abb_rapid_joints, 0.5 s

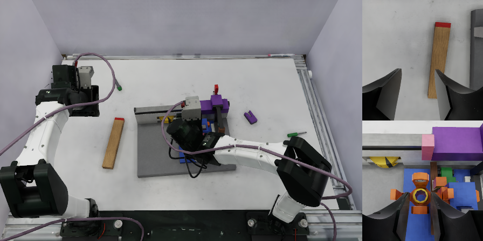R joints 59 95 59 -7 46 32, 308 -16 131, 88 6 -47, 7 -100 1, 30. L joints 4 82 71 -45 4 5, 344 323 176, 57 -3 -82, -3 -100 1, 48. Camera -168 9 954, 52 0 -86, -1 -100 0
T_ROB_R: MoveAbsJ [58.7,95.0,59.3,-6.9,45.6,32.4], vmax, fine, tool0;
T_ROB_R: g_MoveTo 29.8;
T_ROB_L: MoveAbsJ [3.6,82.2,71.4,-45.0,4.0,4.7], vmax, fine, tool0;
T_ROB_L: g_MoveTo 47.8;

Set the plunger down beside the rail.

T_ROB_R: MoveAbsJ [63.8,89.5,59.8,-17.2,49.5,38.5], vmax, fine, tool0;
T_ROB_R: g_MoveTo 29.6;
T_ROB_L: MoveAbsJ [-1.5,96.9,82.4,-39.6,-5.6,-7.3], vmax, fine, tool0;
T_ROB_L: g_MoveTo 46.7;
